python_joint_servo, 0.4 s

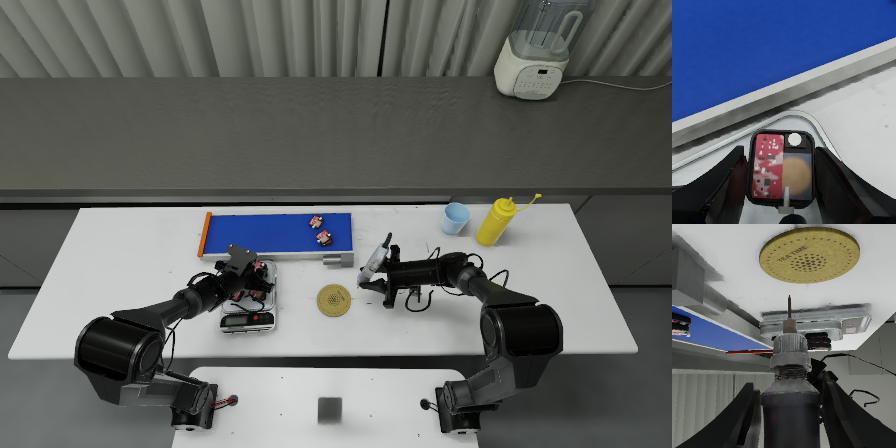R joints 5 90 -39 78 57 50, 264 -90 129, 16 84 -52, -98 18 0, 33. L joints -17 83 -27 38 -8 -31, 313 195 73, 64 -24 -73, -39 -92 -5, 36. Camera -133 -25 933, 57 1 -82, 1 -100 0
right.servo_j([0.084, 1.576, -0.678, 1.361, 1.001, 0.875])
right.gripper.move(0.033)
left.servo_j([-0.290, 1.452, -0.464, 0.662, -0.144, -0.539])
left.gripper.move(0.036)

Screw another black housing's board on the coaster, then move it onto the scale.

right.gripper.move(0.008)
left.servo_j([-0.287, 1.468, -0.465, 0.703, -0.150, -0.576])
left.gripper.move(0.051)
